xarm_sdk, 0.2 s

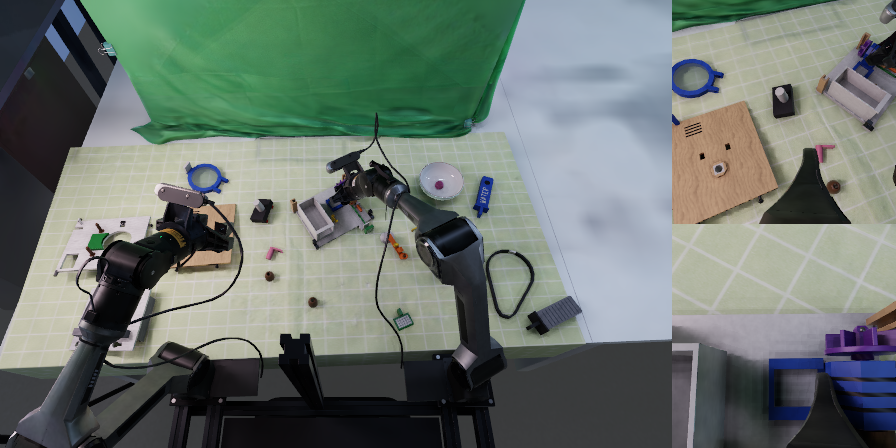R 468 -39 44, 43 27 -86, 52 -85 0, 40. L 227 222 284, 68 -24 -70, -30 -95 3, 49. Camera -136 -10 934, 49 0 -87, 1 -100 0
right.set_servo_cartesian([468.4, -38.7, 43.9, 180.0, -30.4, 31.7])
right.set_gripper_position(343)
left.set_servo_cartesian([227.3, 222.4, 284.2, 177.4, -45.8, -15.8])
left.set_gripper_position(420)

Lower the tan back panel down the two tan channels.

right.set_servo_cartesian([470.0, -42.6, 42.9, 180.4, -30.3, 31.9])
right.set_gripper_position(240)
left.set_servo_cartesian([227.3, 222.3, 284.3, 177.4, -45.8, -15.8])
left.set_gripper_position(412)
